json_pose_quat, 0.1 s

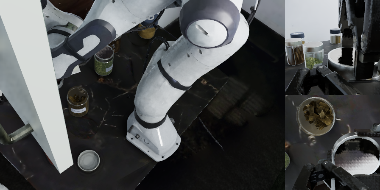R 297 -103 158, 0 0 -100, 28 96 0, 77. L 299 -105 157, -37 -93 0, -93 37 0, 77. Camera -227 121 1004, 29 -44 -85, -67 -73 15
{"right": {"position": [0.297, -0.103, 0.158], "rotation": [0.000, -0.139, -0.990, 0.002], "gripper": 0.077}, "left": {"position": [0.299, -0.105, 0.157], "rotation": [0.585, 0.398, -0.585, 0.397], "gripper": 0.077}}

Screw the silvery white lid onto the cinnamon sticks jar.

{"right": {"position": [0.297, -0.102, 0.158], "gripper": 0.037}, "left": {"position": [0.298, -0.106, 0.159], "rotation": [0.587, 0.396, -0.584, 0.397], "gripper": 0.037}}
